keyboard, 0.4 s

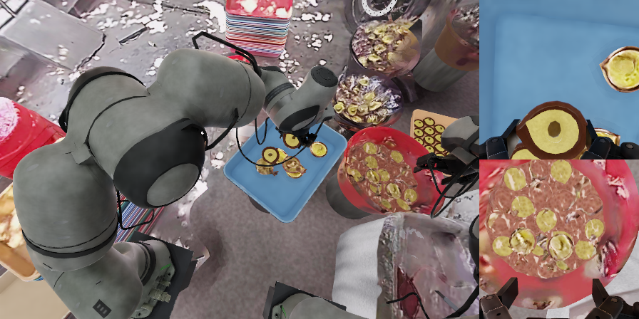R 650 738 248, -1 100 0, 88 1 -47, 88. L 193 758 395, 0 100 3, 84 2 -54, 74. Camera 1309, 0 92 39, 100 0 0

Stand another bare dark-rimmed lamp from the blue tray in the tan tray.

R> s1 L> a17 r28 x40
